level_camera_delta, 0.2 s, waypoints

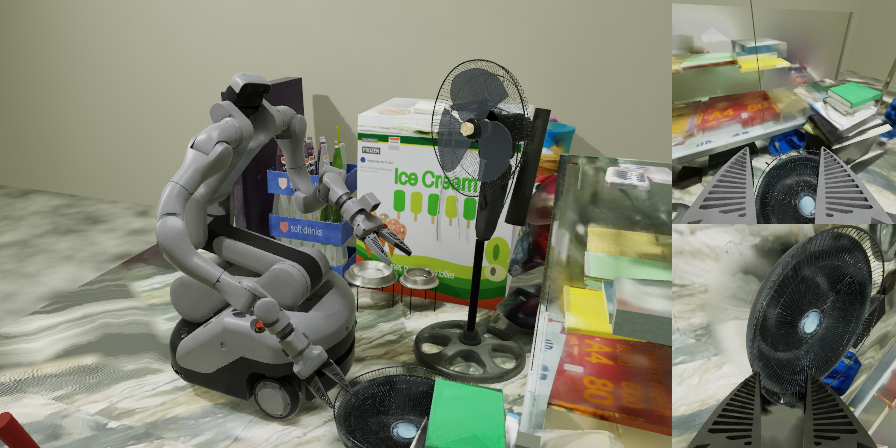R 9 1052 1432, 62 77 -15, 76 -54 35, 59. L 189 712 1665, 62 47 -62, -71 0 -71, 88. Base. Head -19 31. Camera 1312, 0 34 94, 100 0 0

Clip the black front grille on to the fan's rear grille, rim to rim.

R500500500500500500502 L500500500 B498501488 E501500
